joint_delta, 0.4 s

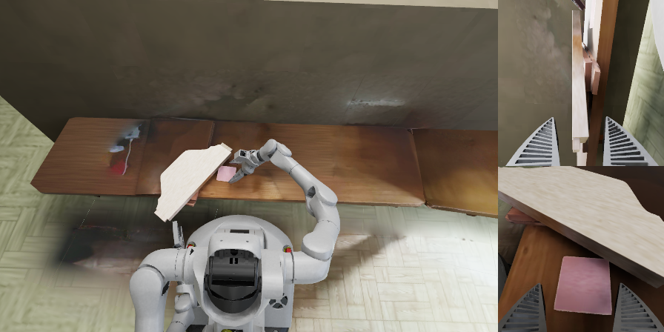R joints 1 -28 -65 -72 15 -26 58, 543 59 40, 1 62 -78, 100 -2 -1, 106. L joints 113 0 5 -101 76 12 52, 235 302 50, 96 27 -5, -4 -6 -100, 71. Camera -99 -22 1349, 46 -1 -89, 2 -100 2

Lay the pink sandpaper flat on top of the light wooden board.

R502501497502497500499502 L500500500500500500500501
